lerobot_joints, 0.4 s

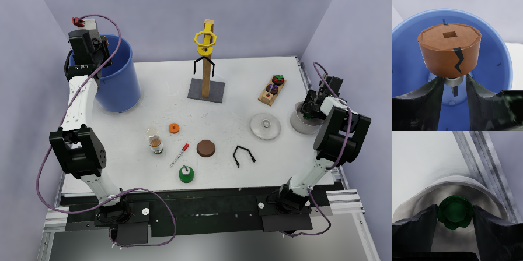R joints -27 106 67 -16 0 0, 385 -500 52, 51 -25 -82, -45 -89 -1, 53. L joints 5 103 97 -18 1 -1, 536 354 297, 92 8 -39, 10 -100 2, 31. Camera -158 35 957, 47 -2 -88, -5 -100 0
{"right_j1.pos": -26.8, "right_j2.pos": 106.3, "right_j3.pos": 66.9, "right_j4.pos": -15.9, "right_j5.pos": -0.4, "right_j6.pos": -0.1, "right_grip.pos": 58, "left_j1.pos": 4.8, "left_j2.pos": 102.5, "left_j3.pos": 97.3, "left_j4.pos": -17.6, "left_j5.pos": 1.0, "left_j6.pos": -1.4, "left_grip.pos": 34}

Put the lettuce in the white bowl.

{"right_j1.pos": -26.8, "right_j2.pos": 106.3, "right_j3.pos": 66.9, "right_j4.pos": -15.9, "right_j5.pos": -0.4, "right_j6.pos": -0.1, "right_grip.pos": 13, "left_j1.pos": 5.6, "left_j2.pos": 104.8, "left_j3.pos": 97.8, "left_j4.pos": -17.9, "left_j5.pos": 0.6, "left_j6.pos": -0.6, "left_grip.pos": 0}
